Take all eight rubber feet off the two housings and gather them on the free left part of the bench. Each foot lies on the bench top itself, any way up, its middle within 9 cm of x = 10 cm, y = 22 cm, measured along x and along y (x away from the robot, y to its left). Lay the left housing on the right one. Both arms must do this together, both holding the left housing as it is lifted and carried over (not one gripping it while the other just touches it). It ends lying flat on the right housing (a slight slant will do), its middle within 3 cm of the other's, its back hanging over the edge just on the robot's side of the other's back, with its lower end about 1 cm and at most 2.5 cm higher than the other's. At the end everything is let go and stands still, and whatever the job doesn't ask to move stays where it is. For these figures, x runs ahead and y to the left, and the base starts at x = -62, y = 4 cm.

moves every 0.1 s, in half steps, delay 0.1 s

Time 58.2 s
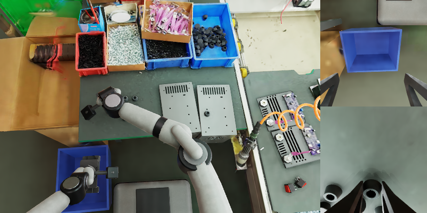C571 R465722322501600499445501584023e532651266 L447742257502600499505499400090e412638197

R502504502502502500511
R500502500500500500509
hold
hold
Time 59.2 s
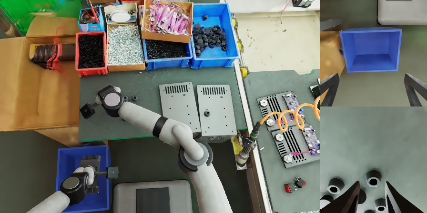C571 R465714321500600500444500583036e537647265 L447742257502600499505499400090e412638196

R630452506502504498505
R654480509500506498500
R656496505
R650492503
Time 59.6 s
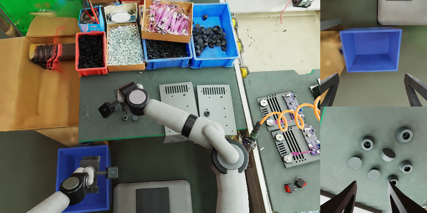C571 R491709320501600498445502583041e557639262 L447742257502600499505499400090e412638196

R644488501
R644488501
R646492499
R646492499
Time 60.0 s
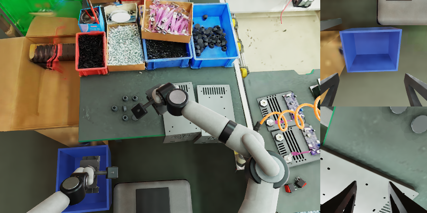C571 R519708320501600499444502583041e576635254 L447742257502600499505499400090e412638196

R644492497
R644490497
R638492498
R630492498
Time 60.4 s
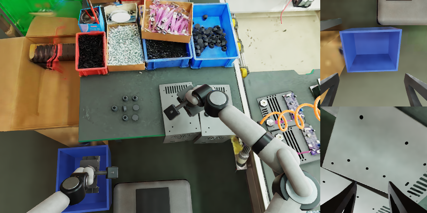C571 R546707318500600498445502583041e590633243 L447742257502600499505499400090e412638196

R600502498
R578514497
R540528496
R514534499
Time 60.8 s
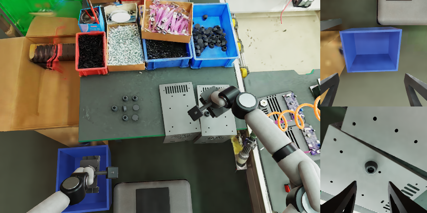C571 R562708318501600499446501584041e595633238 L447742257502600499505499400090e412638196

R502522500
R500510500
hold
hold
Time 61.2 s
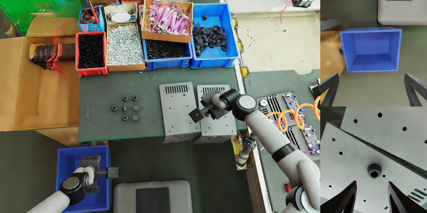C571 R562711318500600499446501584041e596635238 L447742257502600499505499400090e412638196

hold
R498520502
R498542502
R498546498
R500536498
R500516502
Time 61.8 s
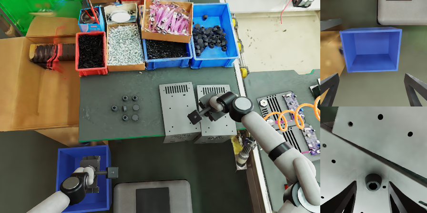C571 R561719318500600499445501584041e596636240 L447742257502600499505499400090e412638196

R502508502
R502506500
R502506500
R502506500502502500472
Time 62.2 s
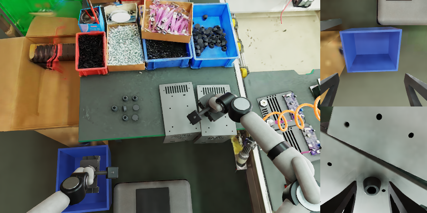C571 R561719318500600499445501584041e596637240 L447742257502600499505499400090e412638196

R502504500502502500472
R502502500500500500484
R500502498500500500491
R502500498500500500491
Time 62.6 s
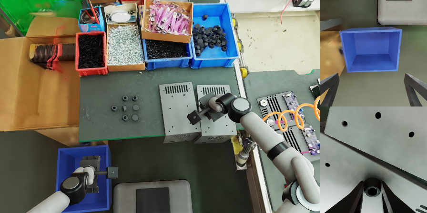C571 R562720318500600500445500584023e595636240 L447742257502600499505499400090e412638196

R500500500500500500491
hold
R492466500
R486434499
R430436496
R386456497
R350488487
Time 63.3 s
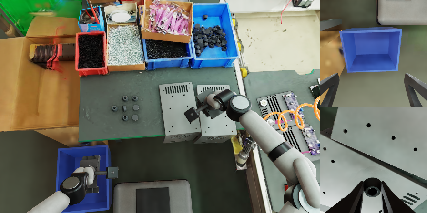C571 R552711318500600502447499585023e592634241 L447742257502600499505499400090e412638197

R345500485
R350500488
R348496490
R346498488e425520560
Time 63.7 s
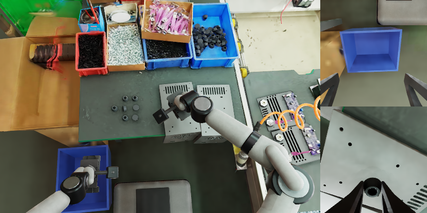C571 R523712316500600500447500585023e581635251 L447742257502600499505499400090e412638197

R346498488e417526557
R353504486
R355510484
R351504484
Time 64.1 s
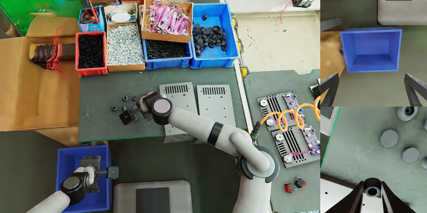C571 R494712315500600501447499585023e563639261 L447742257502600499505499400090e412638197

R349502484
R369522483
R391540484
R439550487
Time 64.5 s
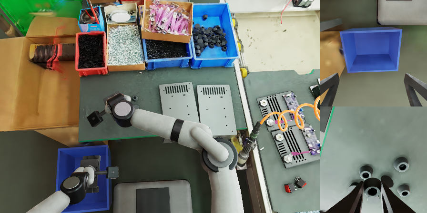C571 R468715313500600501445499584023e545644265 L447742257502600499505499400090e412638197

R476548493
R500536500
R504522506
R502508504500502500514
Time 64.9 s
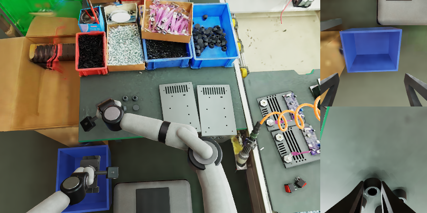C571 R465722312500600500445500583023e539649266 L447742257502600499505499400090e412638197

R502504502500502500511
R502502502500502498508
hold
hold
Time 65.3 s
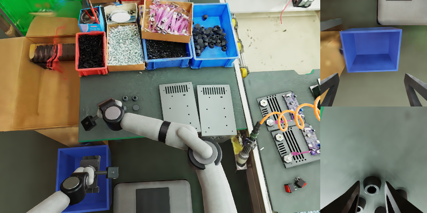C571 R465723312500600500446500584032e539649266 L447742257502600499505499400090e412638197

hold
hold
R500466500 L496498500501500488460
R500430500 L494494500501500476460
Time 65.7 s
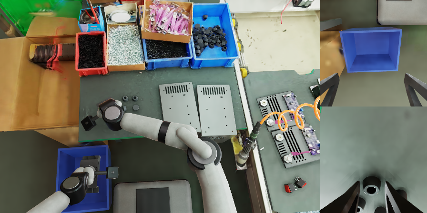C571 R466722312501600500446501584032e540648266 L449742257506600499502499400076e412638195

R497406476495510520500 L478490501502496462460
R499406454490522535500 L476490501503496452481
R509440440485534545500 L472488500503494448500
R514468437483540551500 L474488499501494446500
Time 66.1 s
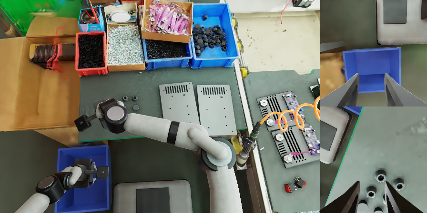C571 R463704303480598496457495590032e551647266 L447740258538593501502500400035e413636191

R512486427479538555500 L476488497501496444500
R514490427477538555500 L478490495501498444500
R510486430479536557500 L482492495499498444500
R506484430479532559500 L486492497499500444500
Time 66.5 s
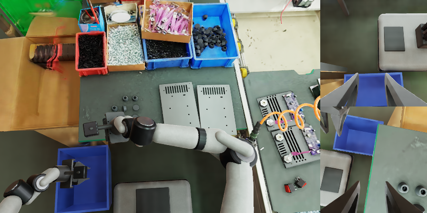C571 R463699288441581495484494599032e569667266 L441736258571571505505501400035e411640195

R503476444480520563500 L488492497501502444500
R500468458484510565500 L486494495501500444500
R500458472490504568500 L502486496501500444500
R499454476492502568500e554584429 L516480497501500444500
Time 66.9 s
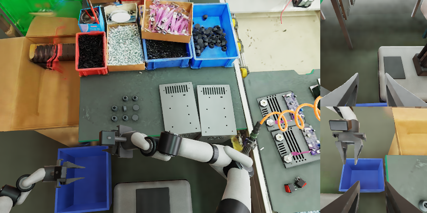C571 R462691278411546494493499600032e579695258 L438732258592538506506501400035e407650204

R499454480492500568500e544572426 L544464500501500444500
R501454482494502568500 L564454502503498446500
R499454480494502568500 L580442501505498450500
R498452472492498570500 L586440503505498452500
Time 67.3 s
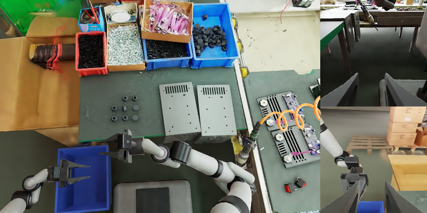C571 R461680275400499495495499600032e584711244 L450723260600502508508502400035e406658207

R515460475492498570500e490562427 L588440503503498452500
R531468480492498570500e490554425 L588438505505498452500
R573506486492498566500 L588436503505498452500
R603532488492496566500 L586436503505498452500
